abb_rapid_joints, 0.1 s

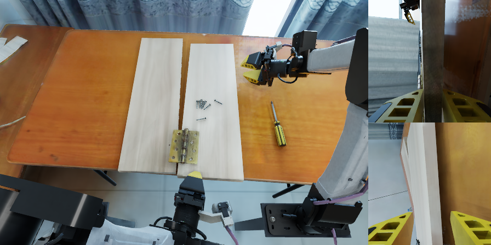R joints -5 127 75 -5 -59 38, 473 -209 57, 35 83 -43, -18 -39 -90, 41. L joints -102 114 50 -11 -77 9, 94 -30 75, 94 -25 -21, -23 -4 -97, 19. Camera -32 -1 620, 46 1 -89, 1 -100 0
T_ROB_R: MoveAbsJ [-5.1,127.2,75.1,-5.2,-59.4,37.6], vmax, fine, tool0;
T_ROB_R: g_MoveTo 40.8;
T_ROB_L: MoveAbsJ [-101.8,114.1,49.5,-11.4,-77.2,8.9], vmax, fine, tool0;
T_ROB_L: g_MoveTo 18.7;

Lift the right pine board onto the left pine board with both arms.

T_ROB_R: g_MoveTo 39.8;
T_ROB_L: MoveAbsJ [-102.1,114.2,50.4,-13.3,-82.0,7.7], vmax, fine, tool0;
T_ROB_L: g_MoveTo 0.0;
